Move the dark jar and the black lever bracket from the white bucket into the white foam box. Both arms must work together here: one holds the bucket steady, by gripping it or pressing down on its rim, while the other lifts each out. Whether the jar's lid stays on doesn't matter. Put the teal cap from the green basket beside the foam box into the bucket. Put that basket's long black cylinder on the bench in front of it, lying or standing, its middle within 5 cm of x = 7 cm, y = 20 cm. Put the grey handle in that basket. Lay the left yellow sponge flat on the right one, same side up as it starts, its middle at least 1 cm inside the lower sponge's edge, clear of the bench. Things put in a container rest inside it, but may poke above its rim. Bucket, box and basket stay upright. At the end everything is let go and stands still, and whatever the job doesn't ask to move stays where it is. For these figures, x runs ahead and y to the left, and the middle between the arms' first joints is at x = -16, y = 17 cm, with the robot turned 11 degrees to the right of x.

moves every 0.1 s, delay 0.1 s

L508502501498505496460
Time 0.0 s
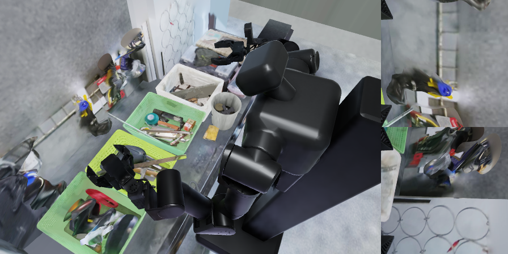C557 R521681477405523521522500598103e631703410 L418686347431528567569497572103e526712300

L516504501495511493460
L524503499491516491464
L530505498489520488479
L531506497487522488494
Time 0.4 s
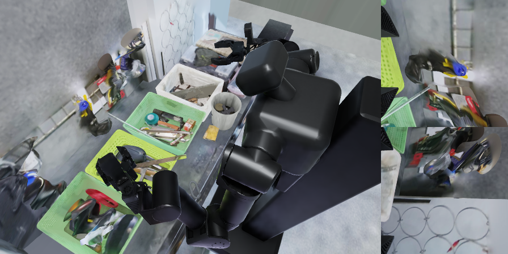C557 R521681477405523521522500598103e631703410 L429689349454544577583491555064e517706287

L531508497486522488500
L533509497485522487500
L534509497484522488500
L537512495482521489500
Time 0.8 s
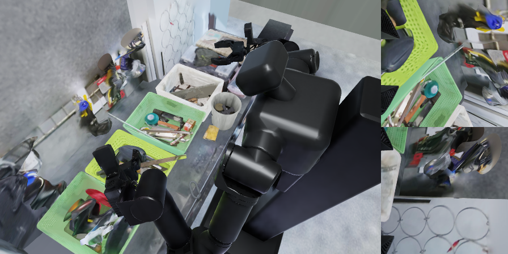C557 R521681477405523521522500598103e631703410 L444693349491564576595482527063e505690269

L542515494481520489500
L549520491479517492500
L554525488478514495500
L556529484479506499500e491427469
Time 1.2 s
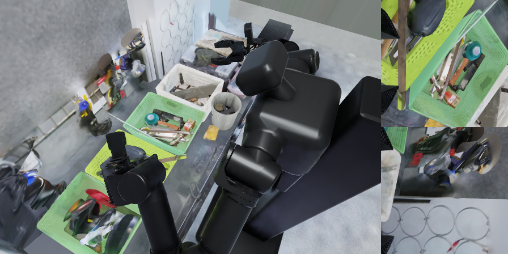C557 R521681477405523521522500598103e631703410 L463701347517580557596475508063e497673258

L563534479478502502500e495433474
L574541472477497506500e505445475
L584547467476494509500e513455475
L594552463476491511500e521467476
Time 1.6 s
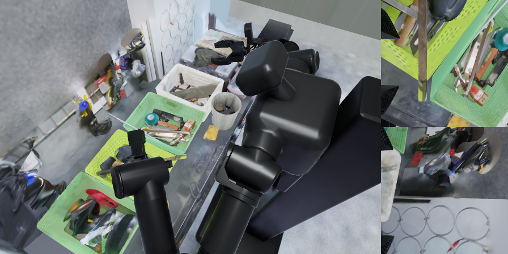C557 R521681477405523521522500598103e631703410 L472709344514588546597479512063e496661252

L600558459475489512500e525476477
L598565460476488511500e521482482
L594572461477488510500e511480488
L579567467480490505500e498476495
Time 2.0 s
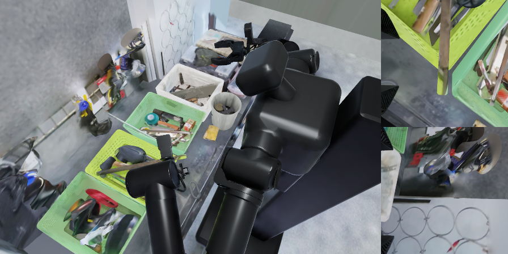C557 R521681477405523521522500598103e631703410 L487723341499594535598494520063e500655248

L564559473485493501500e479462506
L541535480491497498500e481469507
L524516485494502496500
L508504495
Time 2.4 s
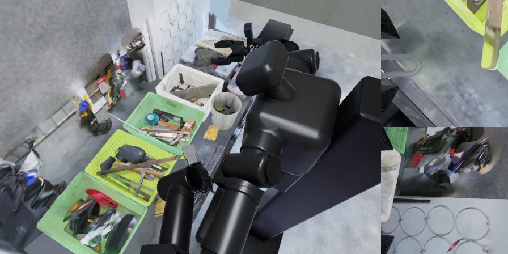C557 R521681477405523521522500598103e631703410 L504740334494598520596500528063e496646249

Le501502500
Le503504499
Le503504499
Le503504499
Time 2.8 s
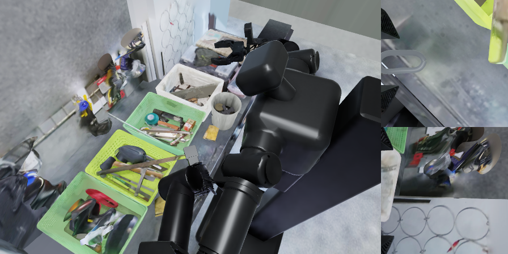C557 R521681477405523521522500598103e631703410 L505740333494598520596500528063e495645249

Le503504499
Le503504499
Le503504499
Le503504499
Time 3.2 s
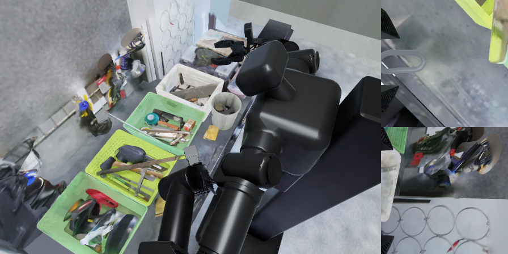C557 R521681477405523521522500598103e631703410 L505740333495598520596500528063e495645249

Le503504499
hold
L496498503
L497499501
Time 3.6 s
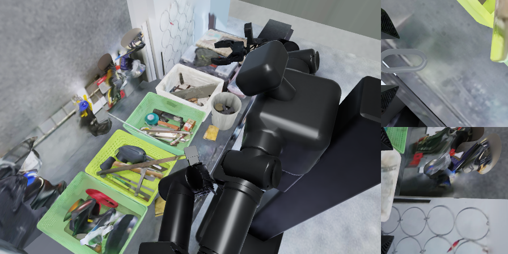C557 R521681477405523521522500598103e631703410 L505740333494598520596500527063e496646249

hold
hold
L499508503500497500500
L498516505499495500500
L498517510500496499500e516554504
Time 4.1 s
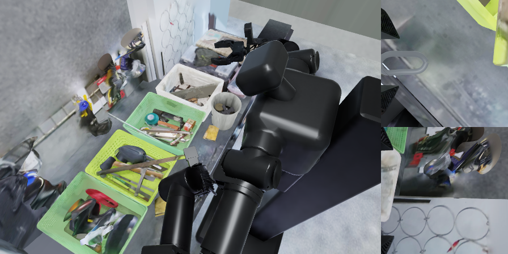C557 R521681477405523521522500598103e631703410 L505744331494598517595501530063e498652249

L496514515503497500500
L495513508
L500514504
L500508502500500499460
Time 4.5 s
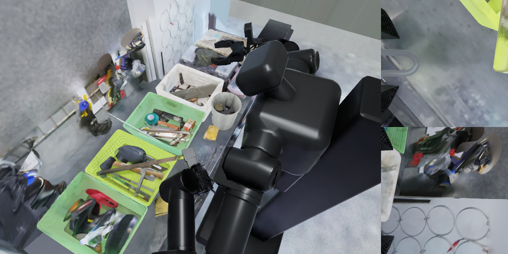C557 R521681477405523521522500598103e631703410 L503750336493598519594500533063e502665250

L500502501500500499460
L499500501500500500460
L500501500500500500465
L500501500500500500467
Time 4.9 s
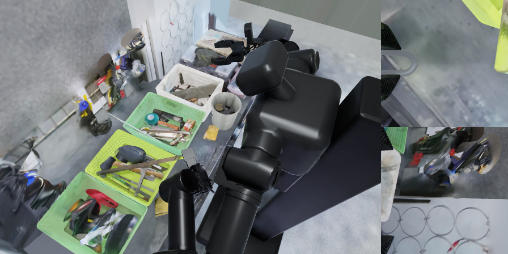C557 R521681477405523521522500598103e631703410 L503750336493598519595500533033e502666251

L500501500500500500467
L500501500500500500468
L501490497
L502479495
L501469493
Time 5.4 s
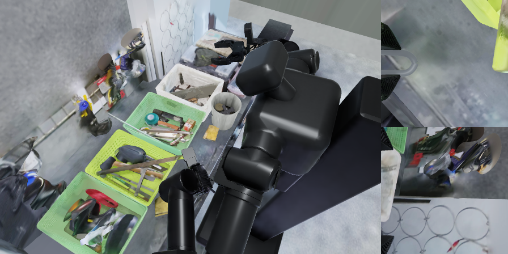C557 R521681477405523521522500598103e631703410 L504746336494598520594499533033e500660250

L501465491
L501471491
L503479489498502501490e518519493
L501489493e529546489
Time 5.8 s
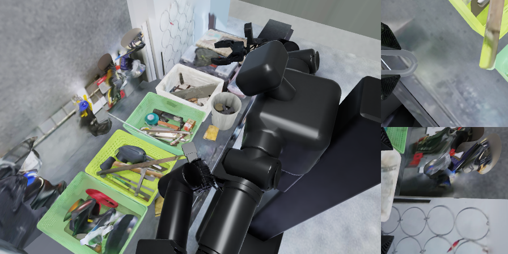C557 R521681477405523521522500598103e631703410 L504734331493599516595502530033e496646249

L501496504504497499490e521528492
L502501499
L502501499
hold
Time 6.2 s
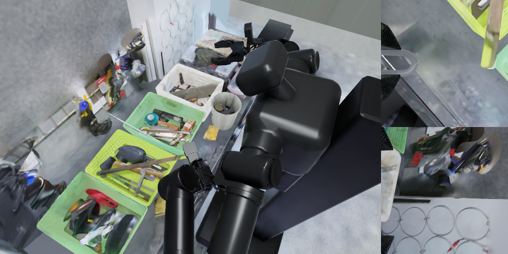C557 R521681477405523521522500598103e631703410 L505733333493598519595500533033e501653247

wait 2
L497487504500499500490
L495473509500498500490
L487460519500498502490
L482453527500498502490
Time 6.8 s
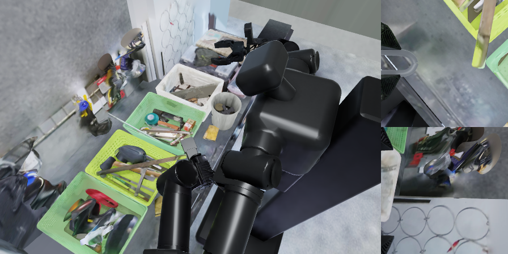C557 R521681477405523521522500598103e631703410 L505726336495598520593497536033e496644250

L473461537499498504490
L468472548499497505490
L470490551498498503490
L473502554499499501490
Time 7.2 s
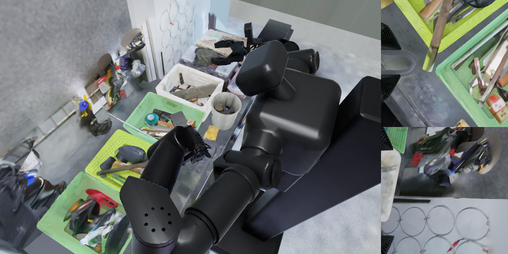C557 R521681477405523521522500598103e631703410 L493711357491597521591499542033e481610273

L475508556499499500490
L475509557499498501490
L474509558499498501490
L475510559500498500490
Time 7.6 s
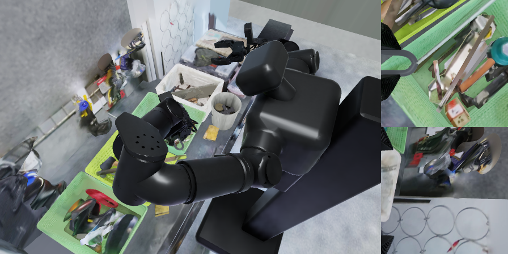C557 R521681477405523521522500598103e631703410 L482713381490597520589500545033e474603300

L475517558500497500490
L476525555
L484540540
L489552527500499500490
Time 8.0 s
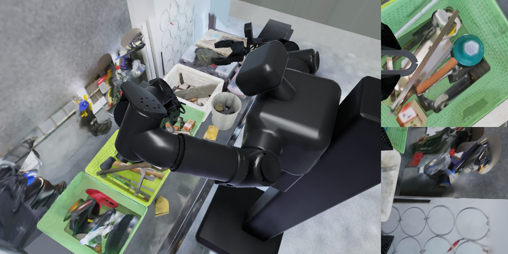C557 R521681477405523521522500598103e631703410 L472721403488597521588500548033e471608321

L496551513
L499544507
L500533505
L500527503
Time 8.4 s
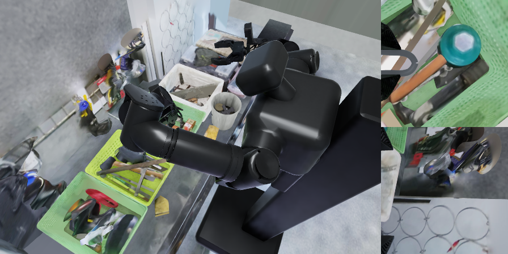C557 R521681477405523521522500598103e631703410 L470739407488597521587500549033e469619330

L500515502499500500520e496517502
L500506500499500500520e497511498
L501501502501500499517
L500500501501500500507
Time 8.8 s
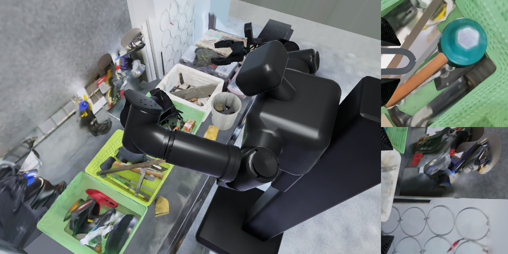C557 R521681477405523521522500598103e631703410 L470742407489597520587500549047e468623332

hold
hold
hold
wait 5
R494503493499502495460 L501486497
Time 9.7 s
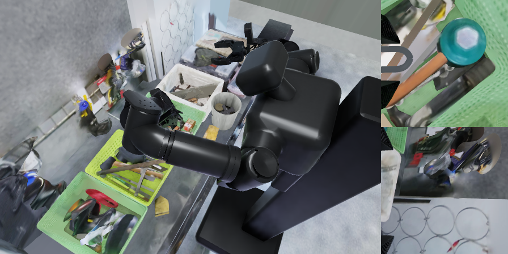C557 R521681477405523521522500598103e629704413 L470742408488597521587500549051e468622330

R488505487498503490460 L503472494
R477502475499503486460e450513561 L503452492
R472503472502504486460e456501576 L504441490
R479494482502503489461e476481583 L500460496
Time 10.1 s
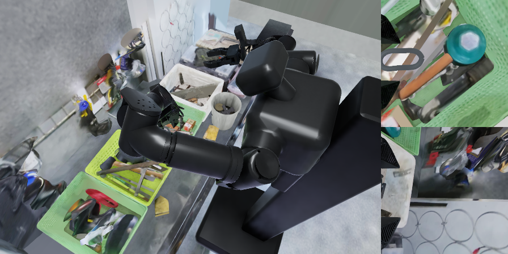C557 R516685471411539524527502596061e623705424 L473730404489597520587500549051e468616325

R477505477499506480471e510426623 L500469484501498501500
R470512465497509470484e494380656 L505468465500495500500
R465527452494513458495e447361661 L503475448502492501540e502492435
R470553451491520444500e400338647 L501489438503489502540e504505424
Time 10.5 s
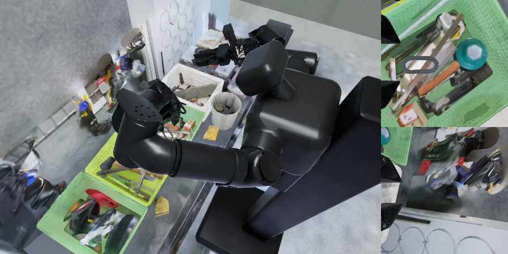C557 R498675457410538520521498598028e614694452 L473715392486597521584501554060e471609307

R479578461493527431500e367311618 L504500431503488501537
R487598480499535419500e346296580 L504500433503488501519
R490616497506540409500e333292542 L504500433503487500508
R487628510513544403500e324300503 L504500434503487501500
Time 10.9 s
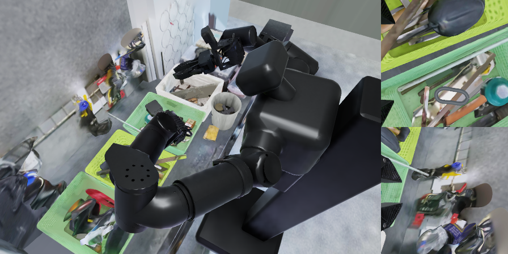C557 R483671428412548500506511599028e594678472 L474716366481596520576501565096e476616280

R483638523520545400500e322319469 L504500435504487501500
R476642533527545400500e321343434 L505499438505487501500
R477647555533543408500e340374420 L504500443506486501500
R477644574537540420500e362408410 L504503440507486501500e606604474
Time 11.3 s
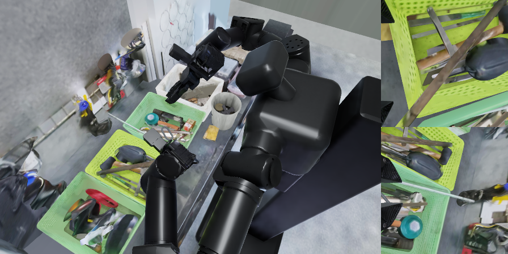C557 R476693406451587492511515598028e560654473 L475716336474595517564504577097e503649248

R481629588537535440500e397443418 L499519439506485501500e600567488
R485604588532527462500e432473435 L495534442503485500500
R490569571523517482500e464492459 L491546466502490499500
R496538538510506495500 L486553486502494499500e523524512
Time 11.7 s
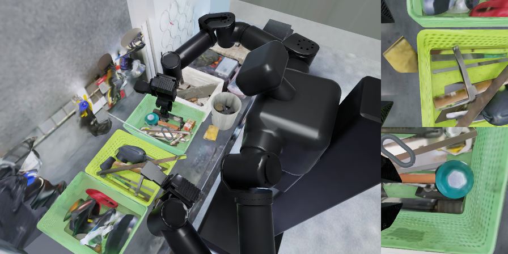C557 R472732429504596528536472589028e536641457 L472728315468593516550502586097e532674244

R500515510 L489542502502497498500e505512507
R501506502 L493530504
L497516505
L500505503e499499499
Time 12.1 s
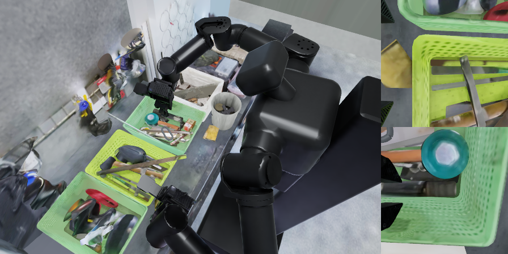C557 R472735431505595530537471588028e533642454 L468741315469593517548500588097e536680247

Le499496497
hold
hold
hold
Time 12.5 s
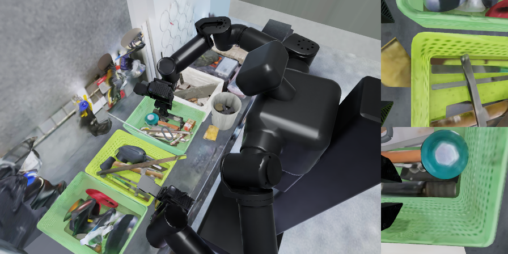C557 R472735431505595530536471588028e533643454 L468741316469593517548500588097e535680247

hold
R501512500500500500509
R502524500500501500509
R504524501500501500507
R503517502
R502512503
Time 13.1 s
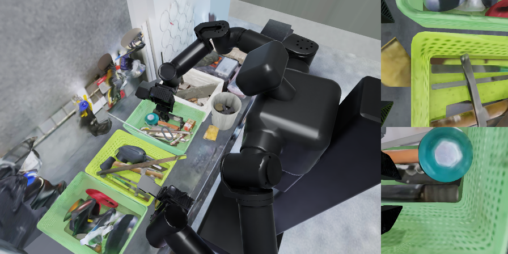C557 R472743431504595529537471588036e533646453 L468741316469593517548500588097e535680247

R501511504
R501509504
R501508504
R502506504
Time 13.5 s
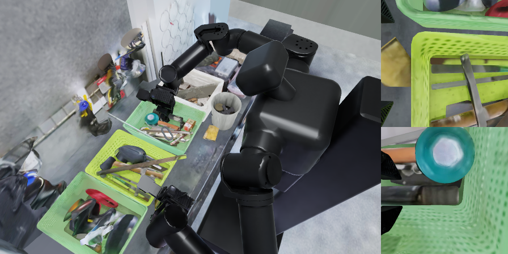C557 R472747432504596529537472589036e533648453 L468741316469593517548500588097e535680247

R503505505
R503503505501501499493
R503503505501501499493
R502502505501501499495
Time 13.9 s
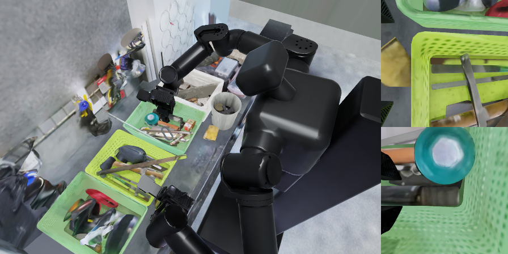C557 R472747432504596529537472588031e533648453 L468741316469593517548500588097e535680247

R502502504
R502502503
R502502503
R502502503
R503502503501500500470
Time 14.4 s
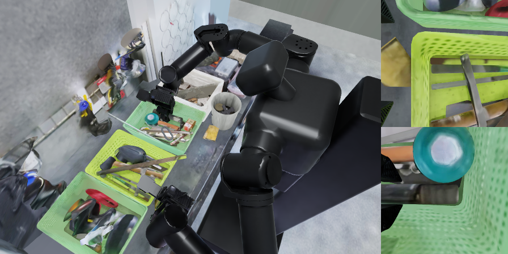C557 R472747432504596529537472588030e533648453 L468741316469593517548500588097e535680247

R503502503501500500470
R503501501500500499477
R502501501500500499477
R502502501500500499477
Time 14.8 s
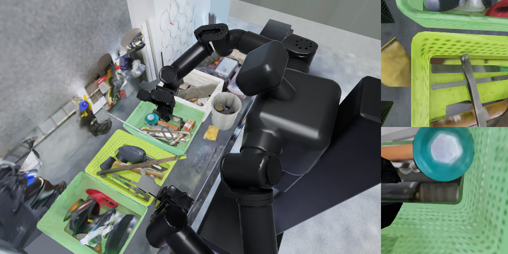C557 R472748433504596529537471588024e533648453 L468741316469593517548500588097e535680247

R502488500
R501473500
R496459497498500502490
R492453494497500503490
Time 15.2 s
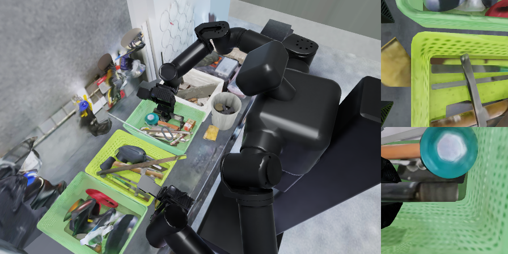C557 R473740432505596528537472589024e534644455 L468741316469593517548500588097e535680247

R491449489495500503490
R490446486494500504490
R490455489495499504490
R492466492496499503490
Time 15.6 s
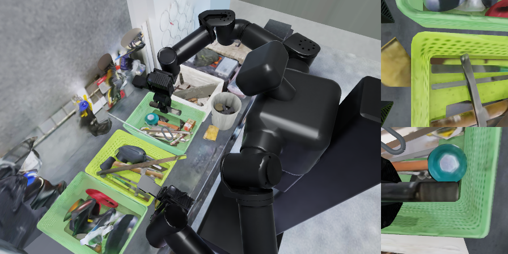C557 R470721427502598520538480591024e536637458 L468741316469593517548500588097e535680247

R497482496
R498492500
R500497501
R499497501
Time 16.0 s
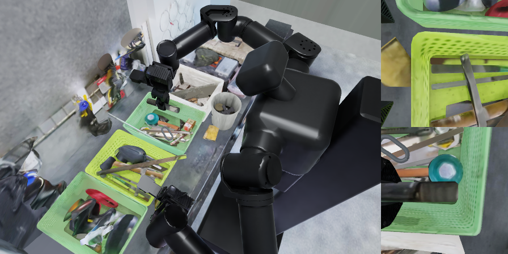C557 R470717426501598519537482591024e536634458 L468741316469593517548500588097e535680247

R499497500
R499497500
R499497500
R499497500
R499497500
R499498500
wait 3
R505498494500495500490
R510497488499490501490
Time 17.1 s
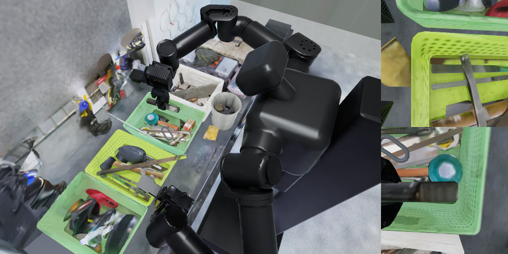C557 R470717425500598519535482592024e537634459 L468741316469593517548500588097e535680247

R517495479498482501490
R522494474497478501490
R527492467496473500490e504485503
R530491463496469500490e502483500
